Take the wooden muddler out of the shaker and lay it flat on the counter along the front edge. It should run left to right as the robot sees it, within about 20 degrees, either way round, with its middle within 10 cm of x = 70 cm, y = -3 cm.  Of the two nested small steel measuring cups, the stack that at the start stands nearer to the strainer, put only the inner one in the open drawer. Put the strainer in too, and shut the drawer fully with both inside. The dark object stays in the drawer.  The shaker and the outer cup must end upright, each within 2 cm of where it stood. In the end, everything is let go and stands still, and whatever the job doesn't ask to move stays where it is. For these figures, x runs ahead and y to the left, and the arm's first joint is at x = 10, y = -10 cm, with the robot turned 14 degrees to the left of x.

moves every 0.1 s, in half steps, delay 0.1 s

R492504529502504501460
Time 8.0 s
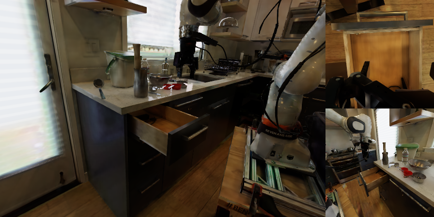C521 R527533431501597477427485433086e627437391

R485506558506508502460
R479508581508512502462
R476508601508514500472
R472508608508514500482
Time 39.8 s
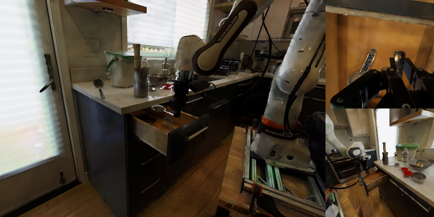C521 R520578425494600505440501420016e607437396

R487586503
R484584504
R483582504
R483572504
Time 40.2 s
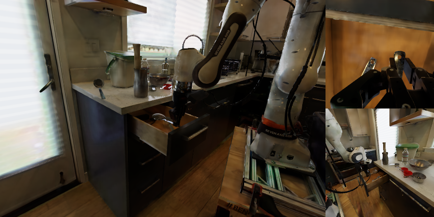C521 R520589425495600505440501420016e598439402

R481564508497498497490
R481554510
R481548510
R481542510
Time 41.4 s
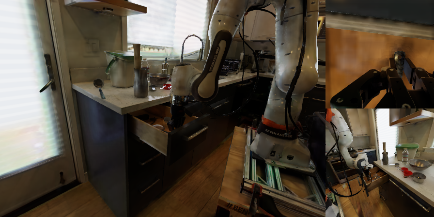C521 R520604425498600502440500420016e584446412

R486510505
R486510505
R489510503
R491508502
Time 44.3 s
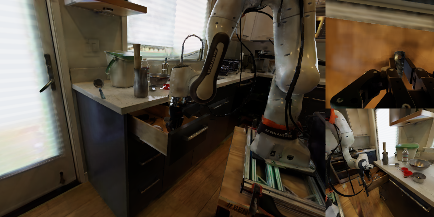C521 R518605426498600503441501420021e582447413

R500500500498500499512
hold
hold
hold
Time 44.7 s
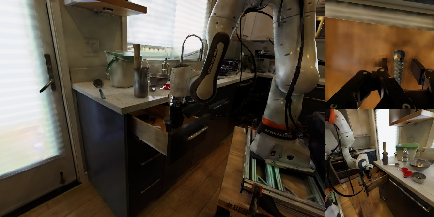C521 R518605426498600502440500420037e582447413

hold
hold
hold
hold
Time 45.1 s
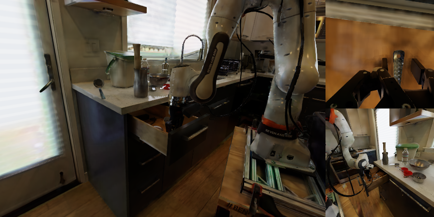C521 R518605426497600502440500420037e582447413

hold
R502456501
R502412501
R501370502505500497500
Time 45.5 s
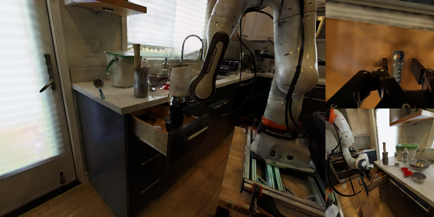C521 R518604425498600501440500420037e584446412

R503344505510500494500
R515338500513502489500
R521338491517504484500
R538374475519506482463
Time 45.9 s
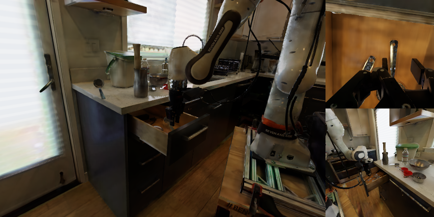C521 R519584426503600504440505420037e598439401

R548410459520508480463
R555442446519510482467
R563468442519510482477
R568484443521510483487
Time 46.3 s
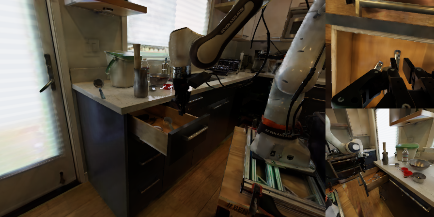C521 R526570419515598511441518421009e611437391

R570490446523510483500
R569496448522510485500
R569500448522508485500
R566502451522508485500
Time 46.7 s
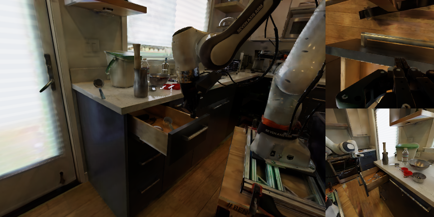C521 R538570409526595517441530425000e616437385

R551528462520508489500
R535552470518506494500
R522570479514506495500
R503588488509504498500
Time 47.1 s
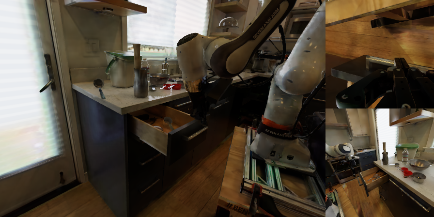C521 R548574403534591524442541429000e617437384

R487602493506504502500
R478610496
R468586502500504506500
R460560504498504506500
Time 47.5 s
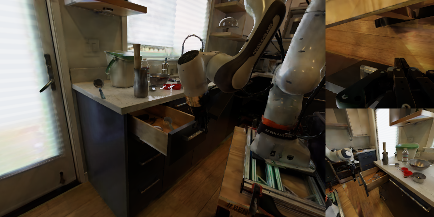C521 R550585404535589529443545431000e607437388

R452534508500504508500
R443518512501504511500
R440512517503502511500
R441510522505502512500
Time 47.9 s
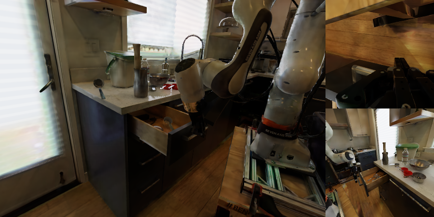C521 R548590405535589528442544432000e600439393

R434512530505502512500
R423512542507504514500
R407512556508504517500
R394512567510504519500
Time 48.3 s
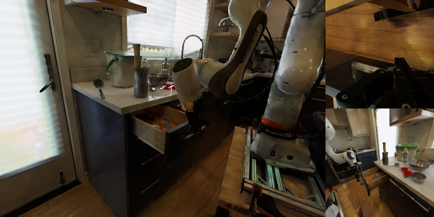C521 R544590409533589531442545433000e597439395

R402512559508504519500
R399512563508502519500
R398512565508502519500
R393514569510502519500
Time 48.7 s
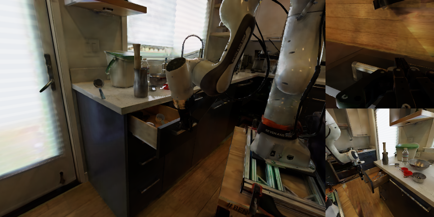C521 R535590417529589535439545435000e593441400

R404514558508502519500
R401514561510502519500
R397514564510502519500
R391514571511502521500
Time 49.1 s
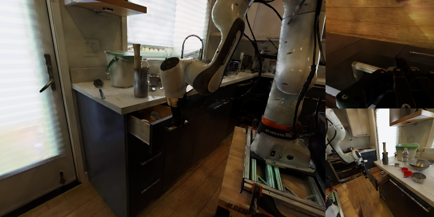C521 R527591426524589539437545437000e589443404

R402514559508502519500
R399514563508502519500
R396514566510502519500
R391514571511500520500
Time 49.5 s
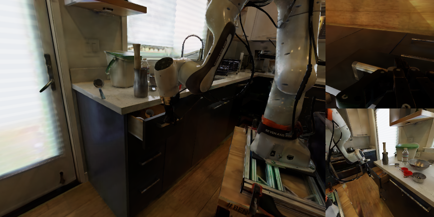C521 R518591434520588543434545439000e584445408

R402514559510500519500
R399514563510500519500
R396516566511500520500
R393516569511500520500
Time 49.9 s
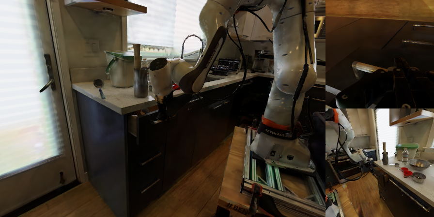C521 R509591442516587547432544441000e580448412

R402516559510500519500
R407516556510500517500
R415516548508500517500
R421516543509498515500
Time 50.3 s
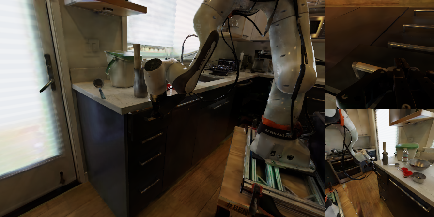C521 R500591450512586550430543443000e577451415

R426516537509498515500
R432516532507498514500
R437516527507498514500
R443516522505498512500
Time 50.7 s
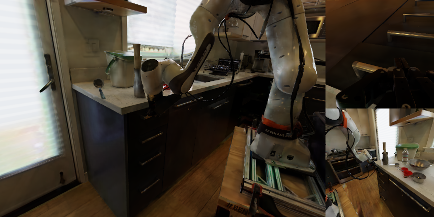C521 R495591455509585552429543444000e574453417

R445516521505498512500
R445516519505498512500
R443514522505498512500
R444512523505498512500
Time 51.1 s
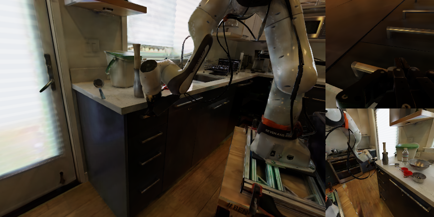C521 R494592456509584553428542445000e573454418

R444510523505498512500
R446508523505498512500
R446506523505498512500
R446504523505498512500
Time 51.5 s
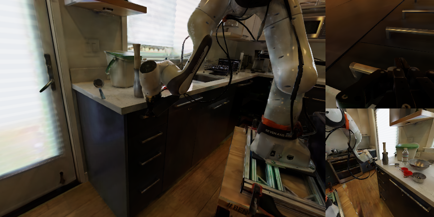C521 R494592456509584553428542445000e573454418

R446504523505498512500
R446504523505498512500
R446504523505498512500
R446504523505498512500
R471498507504498509500
R498492493502500507500
R523486477503500503500
R525486476
R532446465510504511540
R532408457516510519540
R514372456522512526540
